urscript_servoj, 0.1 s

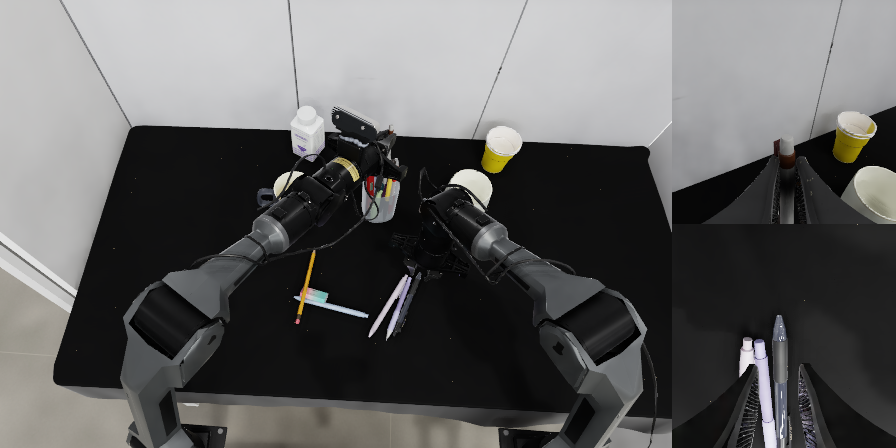R joints 31 109 -81 1 68 56, 312 -110 57, -2 2 -100, -42 -91 0, 21. L joints -36 108 -88 6 0 -11, 484 -33 237, 77 -56 -29, -56 -82 11, 8. Camera -48 51 900, 48 0 -88, 2 -100 1
servoj([0.5335, 1.9013, -1.4183, 0.0137, 1.1834, 0.9811]) # right
rq_move(202) # right
servoj([-0.6343, 1.8862, -1.5407, 0.0986, 0.0066, -0.1843]) # left
rq_move(235) # left

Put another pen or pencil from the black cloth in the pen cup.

servoj([0.5399, 1.8972, -1.3692, -0.0268, 1.1123, 1.0053]) # right
rq_move(201) # right
servoj([-0.6321, 1.8939, -1.4875, 0.0626, -0.0591, -0.1543]) # left
rq_move(247) # left
